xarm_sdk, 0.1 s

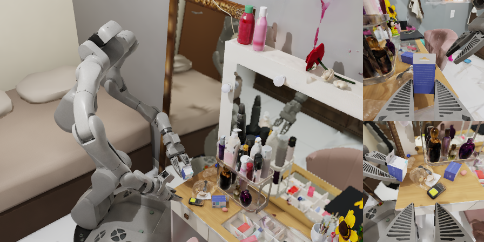R 415 -184 194, 32 61 -72, 83 -55 -9, 49. L 401 -16 195, 64 -59 -49, -69 -73 -3, 51. Camera 904 -1463 1579, -28 78 -56, 94 34 0
right.set_servo_cartesian([415.4, -184.1, 194.0, -172.6, -43.2, 51.6])
right.set_gripper_position(345)
left.set_servo_cartesian([401.1, -15.7, 195.0, -175.9, -60.6, -47.0])
left.set_gripper_position(363)

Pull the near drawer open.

right.set_servo_cartesian([423.3, -206.6, 190.0, -176.2, -38.6, 55.5])
right.set_gripper_position(351)
left.set_servo_cartesian([388.6, -14.7, 198.7, -176.3, -56.4, -48.1])
left.set_gripper_position(348)
